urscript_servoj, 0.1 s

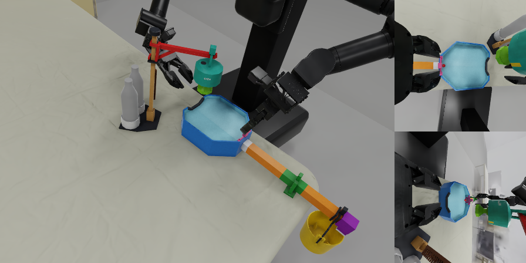R joints -22 -47 57 -91 -22 -10 50, 303 -22 116, -11 90 -43, 99 13 0, 41. L joints -13 91 -43 -124 23 26 -42, 295 322 145, 5 -34 -94, -99 -13 -1, 43. Camera 989 687 865, -52 -46 -72, -75 65 13
servoj([-0.3826, -0.8124, 1.0012, -1.5893, -0.3852, -0.1737, 0.8681]) # right
rq_move(130) # right
servoj([-0.2259, 1.5862, -0.7434, -2.1671, 0.4095, 0.4535, -0.7322]) # left
rq_move(123) # left

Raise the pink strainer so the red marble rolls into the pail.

rq_move(131) # right
servoj([-0.2160, 1.5555, -0.7522, -2.1480, 0.3857, 0.4554, -0.7334]) # left
rq_move(125) # left
